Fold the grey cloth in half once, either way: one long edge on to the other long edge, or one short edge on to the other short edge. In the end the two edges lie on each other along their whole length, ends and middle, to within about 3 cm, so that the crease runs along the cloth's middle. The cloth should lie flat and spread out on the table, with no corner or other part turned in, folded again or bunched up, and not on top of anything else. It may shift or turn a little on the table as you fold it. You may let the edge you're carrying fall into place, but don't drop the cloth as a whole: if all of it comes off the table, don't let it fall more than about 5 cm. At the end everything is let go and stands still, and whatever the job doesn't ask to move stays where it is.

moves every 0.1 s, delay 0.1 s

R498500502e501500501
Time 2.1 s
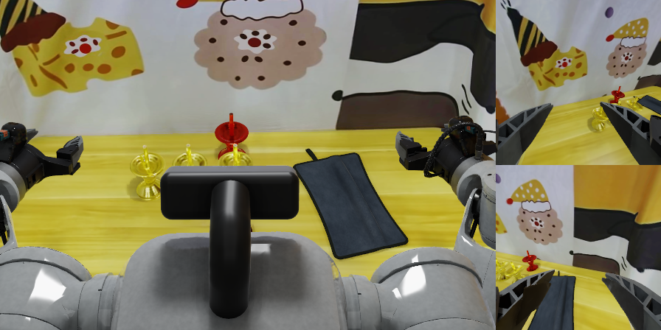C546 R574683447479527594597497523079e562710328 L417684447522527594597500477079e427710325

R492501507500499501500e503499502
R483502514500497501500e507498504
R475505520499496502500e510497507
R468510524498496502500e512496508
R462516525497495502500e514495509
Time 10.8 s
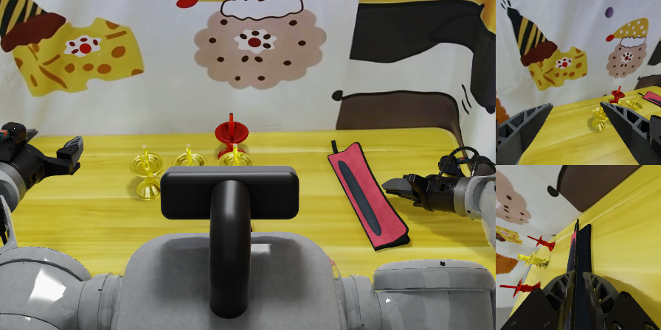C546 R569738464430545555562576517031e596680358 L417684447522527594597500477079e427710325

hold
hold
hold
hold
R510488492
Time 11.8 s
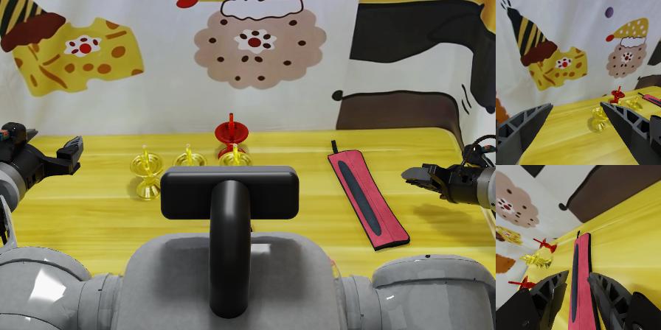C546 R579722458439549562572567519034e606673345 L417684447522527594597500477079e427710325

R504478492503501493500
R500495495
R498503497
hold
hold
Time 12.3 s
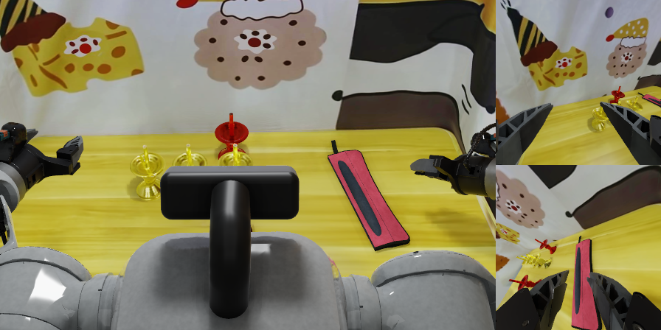C546 R580716455442551564576562520034e610667338 L417684447522527594597500477079e427710325

hold
hold
hold
hold
hold
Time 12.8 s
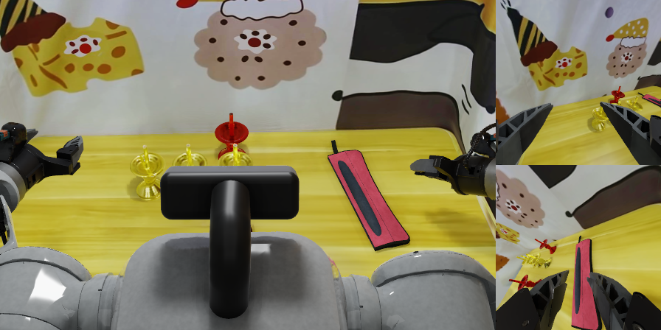C546 R580716455442551564576561520034e610667338 L417684447522527594597500477079e427710325

hold
hold
hold
hold
hold
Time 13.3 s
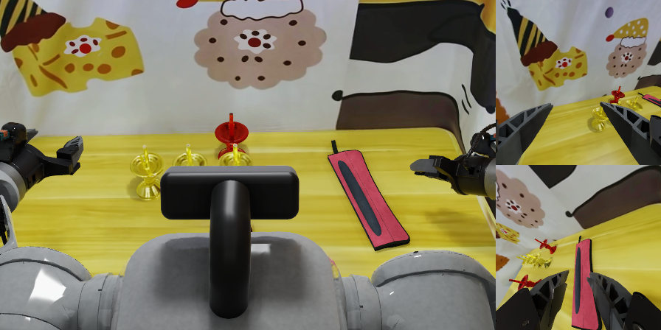C546 R580716455442551564576562520034e610667338 L417684447522527594597500477079e427710325

hold
hold
hold
hold
hold
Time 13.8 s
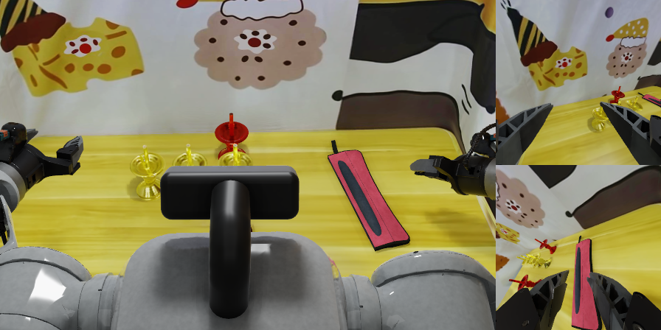C546 R580716455442551564576562520034e610667338 L417684447522527594597500477079e427710325

done
